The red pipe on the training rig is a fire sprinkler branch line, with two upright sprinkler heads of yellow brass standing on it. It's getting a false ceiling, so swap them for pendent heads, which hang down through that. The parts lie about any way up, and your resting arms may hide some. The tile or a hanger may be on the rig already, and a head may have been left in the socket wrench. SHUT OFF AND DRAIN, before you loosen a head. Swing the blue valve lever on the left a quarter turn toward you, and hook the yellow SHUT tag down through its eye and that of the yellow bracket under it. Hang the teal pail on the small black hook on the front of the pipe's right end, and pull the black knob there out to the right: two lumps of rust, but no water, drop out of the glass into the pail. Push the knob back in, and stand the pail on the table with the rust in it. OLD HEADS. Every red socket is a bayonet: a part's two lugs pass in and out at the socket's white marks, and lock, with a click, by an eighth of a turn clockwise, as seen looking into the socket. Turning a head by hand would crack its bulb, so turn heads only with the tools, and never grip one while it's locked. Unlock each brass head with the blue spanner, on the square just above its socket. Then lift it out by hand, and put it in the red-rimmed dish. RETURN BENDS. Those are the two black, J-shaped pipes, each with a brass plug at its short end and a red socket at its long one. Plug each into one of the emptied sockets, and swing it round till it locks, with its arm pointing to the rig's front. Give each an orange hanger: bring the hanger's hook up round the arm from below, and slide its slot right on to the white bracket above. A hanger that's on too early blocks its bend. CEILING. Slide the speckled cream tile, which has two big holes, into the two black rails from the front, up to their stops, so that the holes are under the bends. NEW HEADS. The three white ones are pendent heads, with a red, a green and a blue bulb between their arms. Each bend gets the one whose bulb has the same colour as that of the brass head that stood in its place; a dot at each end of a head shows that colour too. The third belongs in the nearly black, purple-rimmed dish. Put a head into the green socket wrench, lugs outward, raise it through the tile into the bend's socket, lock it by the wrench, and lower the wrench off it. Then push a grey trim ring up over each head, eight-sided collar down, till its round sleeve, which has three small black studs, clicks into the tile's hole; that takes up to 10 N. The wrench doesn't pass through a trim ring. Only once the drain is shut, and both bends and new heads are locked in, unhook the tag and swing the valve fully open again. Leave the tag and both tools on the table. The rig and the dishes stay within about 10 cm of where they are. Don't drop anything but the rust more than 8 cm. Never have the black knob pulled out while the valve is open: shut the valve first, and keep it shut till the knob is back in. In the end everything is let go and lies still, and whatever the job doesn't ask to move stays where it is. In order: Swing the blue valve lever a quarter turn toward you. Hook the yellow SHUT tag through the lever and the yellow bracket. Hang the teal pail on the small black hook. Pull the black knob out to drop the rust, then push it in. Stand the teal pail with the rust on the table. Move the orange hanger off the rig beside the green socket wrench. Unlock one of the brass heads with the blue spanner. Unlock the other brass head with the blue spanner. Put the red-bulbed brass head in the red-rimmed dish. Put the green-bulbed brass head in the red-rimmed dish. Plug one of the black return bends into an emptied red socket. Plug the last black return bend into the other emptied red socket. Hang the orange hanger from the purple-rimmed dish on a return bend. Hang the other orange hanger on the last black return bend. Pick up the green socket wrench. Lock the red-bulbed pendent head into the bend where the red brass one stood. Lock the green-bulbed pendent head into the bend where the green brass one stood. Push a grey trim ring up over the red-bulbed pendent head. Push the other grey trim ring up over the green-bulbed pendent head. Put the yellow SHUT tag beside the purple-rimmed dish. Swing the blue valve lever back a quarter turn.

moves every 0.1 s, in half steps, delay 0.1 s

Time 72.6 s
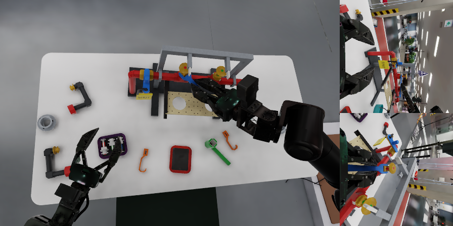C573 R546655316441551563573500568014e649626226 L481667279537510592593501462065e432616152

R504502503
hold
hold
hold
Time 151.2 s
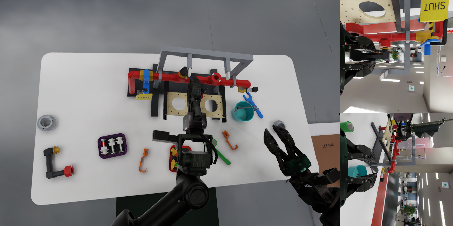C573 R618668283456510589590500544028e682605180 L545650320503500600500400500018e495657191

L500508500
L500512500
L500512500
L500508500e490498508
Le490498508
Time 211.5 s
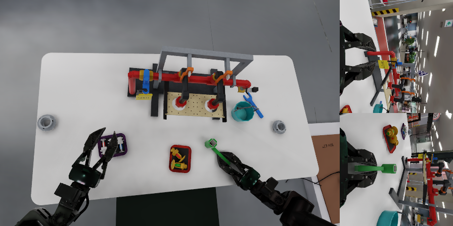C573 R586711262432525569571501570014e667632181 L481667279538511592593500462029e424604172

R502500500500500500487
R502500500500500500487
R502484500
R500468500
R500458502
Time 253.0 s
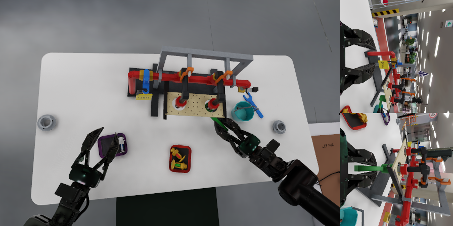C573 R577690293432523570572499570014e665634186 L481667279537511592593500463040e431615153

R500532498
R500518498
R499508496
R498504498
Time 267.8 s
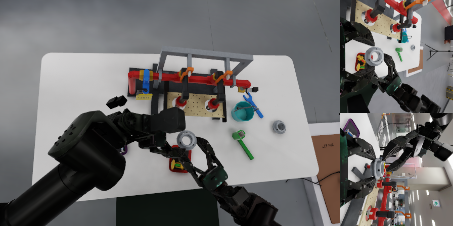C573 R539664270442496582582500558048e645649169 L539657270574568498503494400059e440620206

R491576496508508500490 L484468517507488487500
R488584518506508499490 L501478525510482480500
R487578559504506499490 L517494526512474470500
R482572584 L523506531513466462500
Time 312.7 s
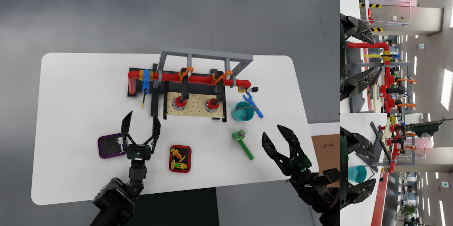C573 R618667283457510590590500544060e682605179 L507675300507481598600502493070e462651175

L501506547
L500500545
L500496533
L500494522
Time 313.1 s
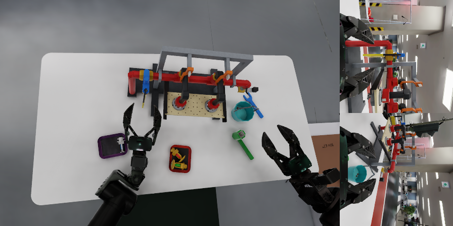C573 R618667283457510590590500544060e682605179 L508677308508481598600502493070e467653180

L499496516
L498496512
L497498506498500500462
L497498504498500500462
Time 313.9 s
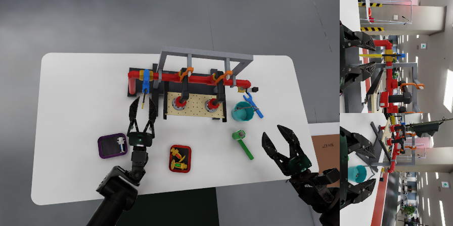C573 R618667283457510590590500544060e682605179 L508676310507482598600502493034e468653182

hold
hold
L500484500
L500470500
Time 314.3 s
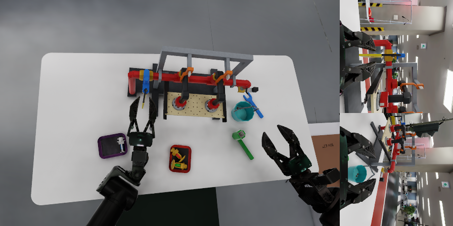C573 R618667283457510590590500544060e682605179 L508676311507482598600502493033e467652182

L498462500
L498464500
L498478487
L498492479
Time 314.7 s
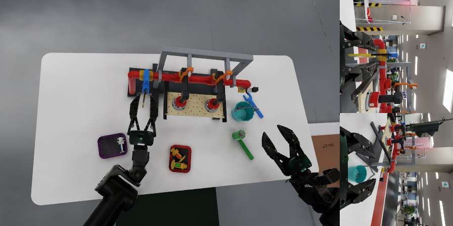C573 R618667283457510590590500544060e682605179 L508669310507482598600502493033e463651181

L498504477
L498502487
L498502489
L499500485
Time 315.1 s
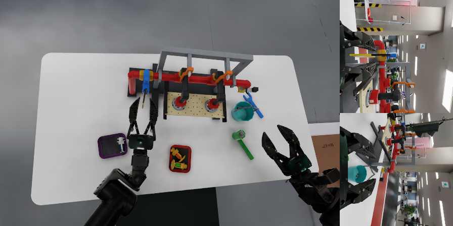C573 R618667283457510590590500544060e682605179 L508669307507482598600502493033e461650178

L499500484
L501500484
L501500486
L500500492
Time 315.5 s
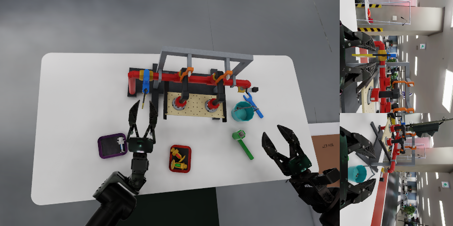C573 R618667283457510590590500544060e682605179 L508669304507482598600502494033e460650177

hold
hold
hold
L500500498502502500538
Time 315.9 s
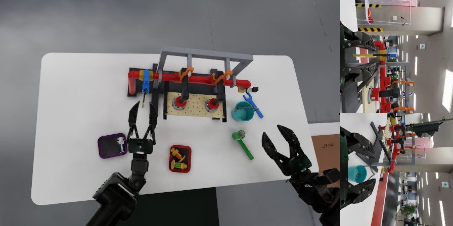C573 R618667283457510590590500544060e682605179 L508669304507482598600502494033e460650176

L500500498500502500538
L498504500500500500528
L500502500500500500511
hold
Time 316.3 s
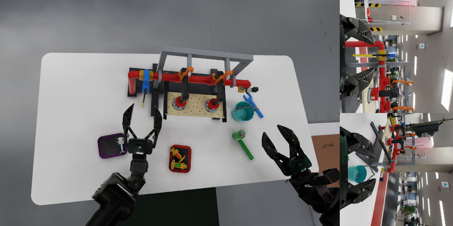C573 R618667283457510590590500544060e682605179 L507668304507481598600502493069e460650176

hold
hold
hold
L500514492
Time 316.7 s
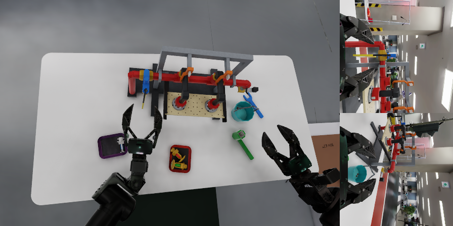C573 R618667283457510590590500544060e682605179 L507669304507482598600502493070e460650176

L499526485
L499534485
L498528487
L498520489
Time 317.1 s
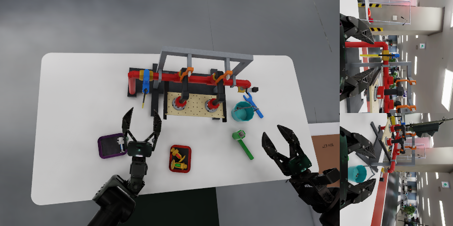C573 R618667283457510590590500544060e682605179 L507673301507481598600502493070e462651176

L500518492
L500516492
L500516492
L500514492
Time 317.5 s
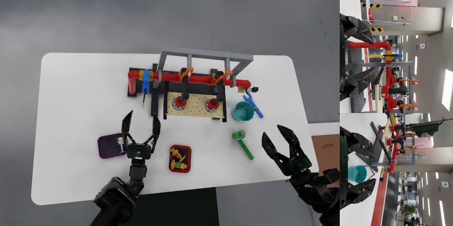C573 R618667283457510590590500544060e682605179 L507676300507481598600502493070e463651175

L501514494
L501508496
hold
hold
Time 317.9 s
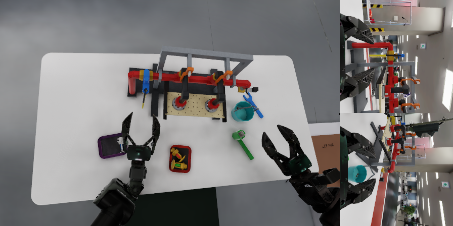C573 R618667283457510590590500544060e682605179 L507678299507482598600502493070e464652175

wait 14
L500496520
L502492541
L502486551
L501486549
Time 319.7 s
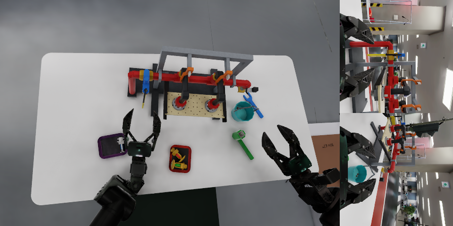C573 R618667283457510590590500544060e682605179 L508677303508482598600502492070e465652178

L499490535
L497492524
L499496516
L498498512
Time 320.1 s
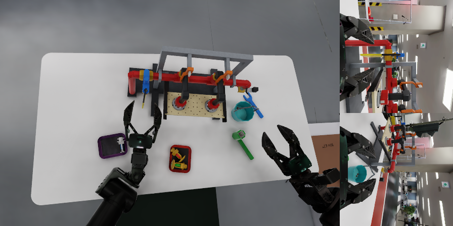C573 R618667283457510590590500544060e682605179 L508676309508482598600502492070e467652182

L498498508502500500462
L497498504502500500462
L497498504500498500471
L500498502500500500488
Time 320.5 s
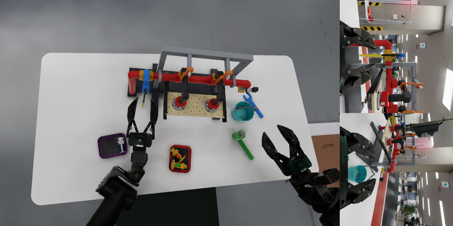C573 R618667283457510590590500544060e682605179 L508676310508481598600502493040e467653183

hold
hold
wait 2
L500484502
L500470500
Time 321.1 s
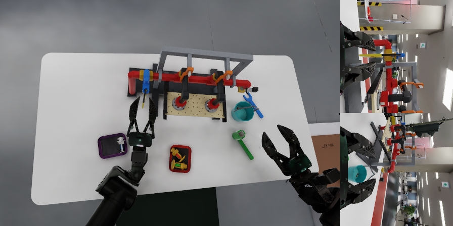C573 R618667283457510590590500544060e682605179 L508675310508481598600502492033e467652182

L498464500
L498466498
L499480485
L500496478
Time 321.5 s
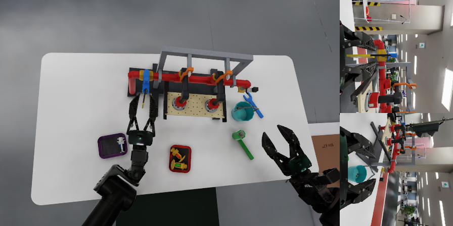C573 R618667283457510590590500544060e682605179 L508668310508481598600502492033e463651181

L501508476
L501504486
L502502488
L503500486
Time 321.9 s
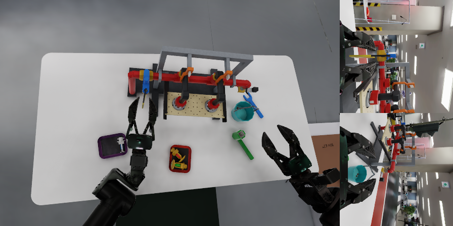C573 R618667283457510590590500544060e682605179 L507668307508481598600502493033e461650179

L501502482
L501504482e501502482
L503504484e503502484
L500504490
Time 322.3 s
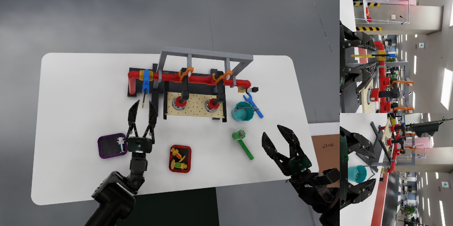C573 R618667283457510590590500544060e682605179 L507668304508481598600502492033e461650177

L501502496
hold
hold
L502500498500500500537
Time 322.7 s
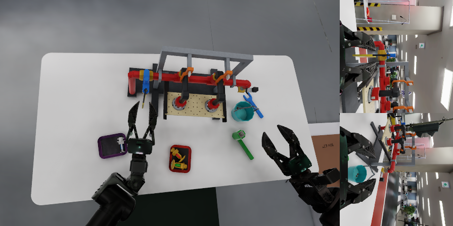C573 R618667283457510590590500544060e682605179 L508668304508481598600502492033e461650176

L502500498500500500537
L500502500500500500528
L500502500500500500512
hold
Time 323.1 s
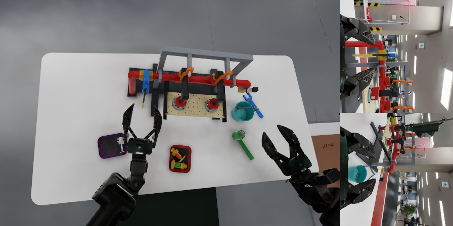C573 R618667283457510590590500544060e682605179 L508668303508481598600502492069e461650176

hold
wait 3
L500516492
L499528485
L499534485
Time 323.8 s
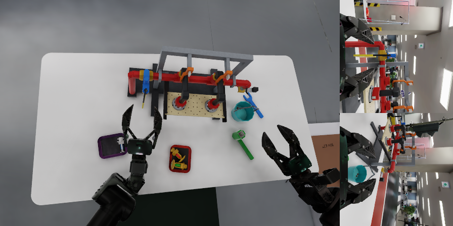C573 R618667283457510590590500544060e682605179 L507670303508480598600502493070e461651176

L500528488
L500522490
L502518490
L502516492
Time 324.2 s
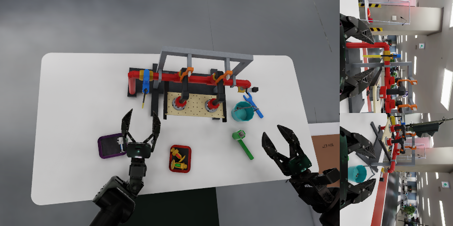C573 R618667283457510590590500544060e682605179 L507674301507480598600502493070e463652175

L502516492
L502516492
L503514493
L503510496
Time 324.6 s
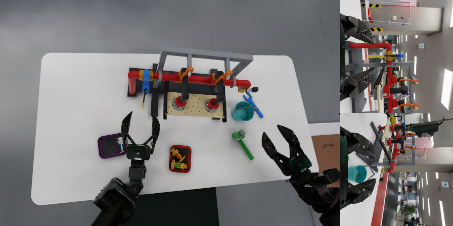C573 R618667283457510590590500544060e682605179 L507677299507480598600502493070e464652175

L502504498
hold
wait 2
L504498519
L505492540
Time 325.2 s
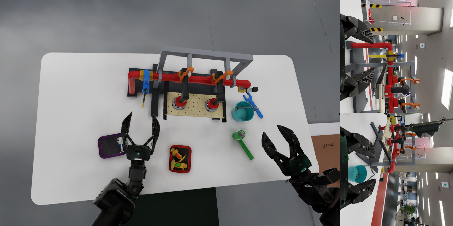C573 R618667283457510590590500544060e682605179 L507678299508481598600502492070e465652175

L503488549
L501488547
L502494533
L500494522
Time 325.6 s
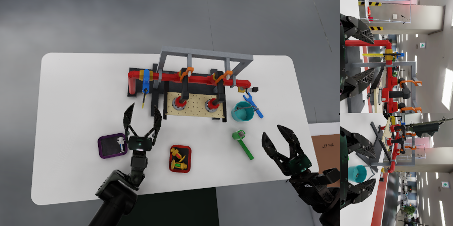C573 R618667283457510590590500544060e682605179 L508676308508481598600502492070e467653180

L497498514
L498498512
L497500507498498500462
L497500504498498500462
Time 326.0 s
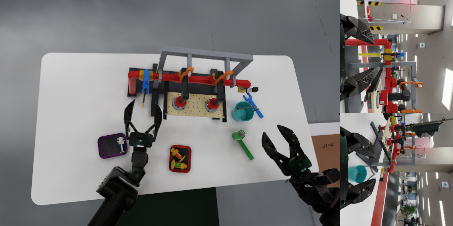C573 R618667283457510590590500544060e682605179 L508676310508481598600502492067e468653182

L498496502500500498470
L496498501500500500488
L496500501
hold
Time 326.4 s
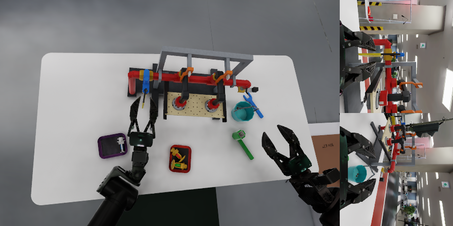C573 R618667283457510590590500544060e682605179 L508675310508481598600502492033e468653182

hold
hold
L500484500
L500470500
L500462500
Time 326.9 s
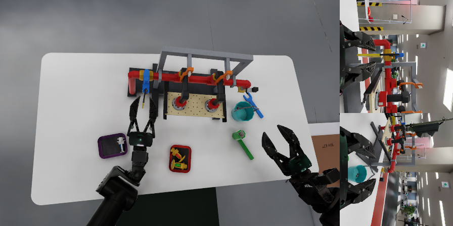C573 R618667283457510590590500544060e682605179 L508674310508482598600502493033e467652181

L500464500
L500478488
L502492478
L503504476
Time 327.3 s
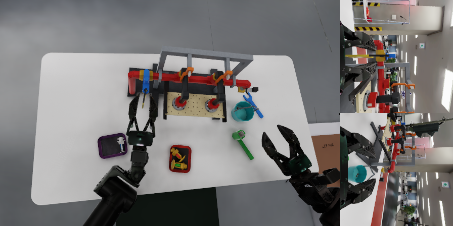C573 R618667283457510590590500544060e682605179 L508668309507481598600502493033e463651180

L503502486
L502500488
L503500486
L503502482e501502484
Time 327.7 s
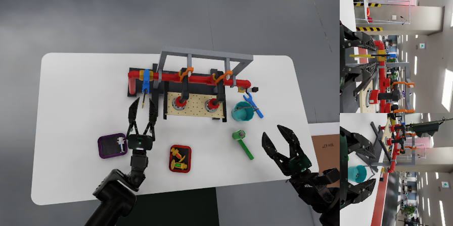C573 R618667283457510590590500544060e682605179 L507668307507481598600502493033e462650178

L503500482
L501500486
L502498492
hold
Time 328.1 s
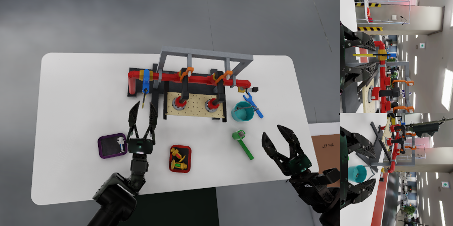C573 R618667283457510590590500544060e682605179 L508669304508482598600502493033e461650175

hold
hold
L502500498500500500538
L502500500500500500538
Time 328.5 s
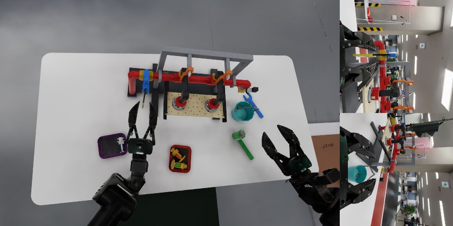C573 R618667283457510590590500544060e682605179 L508668303508481598600502493038e461650175

L502500500500500500528
L502500500500500500511
hold
hold
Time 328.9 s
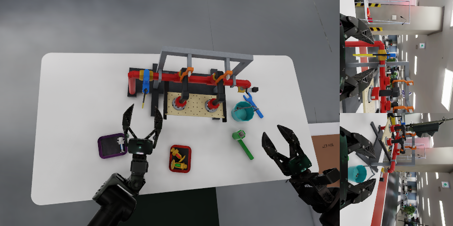C573 R618667283457510590590500544060e682605179 L508668303508481598600502493070e461650175

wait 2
L500516492
L499528485
L497534485
L498528487
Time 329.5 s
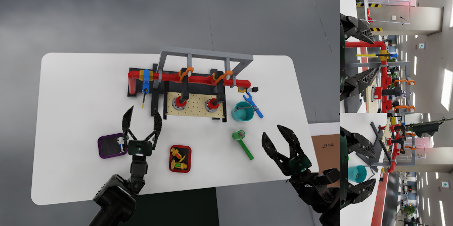C573 R618667283457510590590500544060e682605179 L507671302507481598600502493070e462651174

L500522490
L500520490
L500518492
L500518492
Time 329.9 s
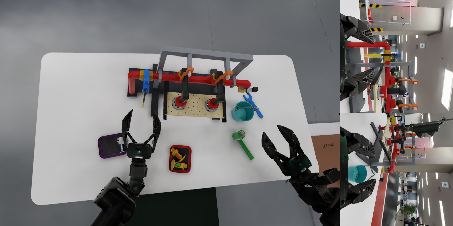C573 R618667283457510590590500544060e682605179 L507675300507481598600502493070e464652174

L502516492
L502516492
L501510494
L500504498
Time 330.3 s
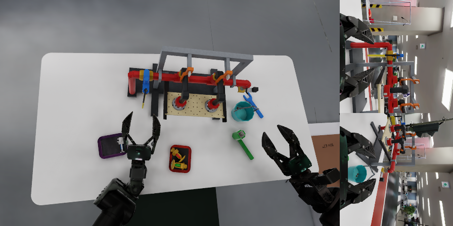C573 R618667283457510590590500544060e682605179 L507677299507481598600502493070e465652174

hold
hold
L502498519
L503496539
L501490549
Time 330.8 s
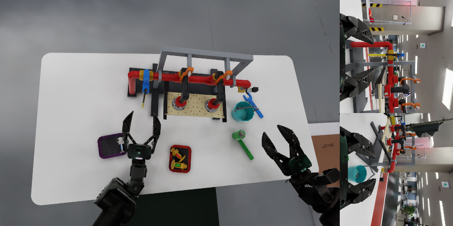C573 R618667283457510590590500544060e682605179 L508677301508482598600502492070e466653175

L501490547
L500494533
L498496522
L497500514
